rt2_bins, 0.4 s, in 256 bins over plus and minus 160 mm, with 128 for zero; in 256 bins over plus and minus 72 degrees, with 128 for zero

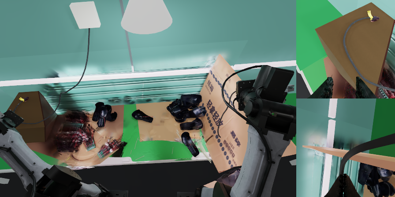R 341 -352 440, 76 -31 -57, -63 -15 -77, 3. L 250 612 351, 45 67 -59, 84 -54 3, 28. Camera -17 -23 865, 60 6 -80, 3 -100 -5

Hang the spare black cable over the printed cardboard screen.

0 128 128 128 128 128 128 255 128 128 128 128 128 128 179
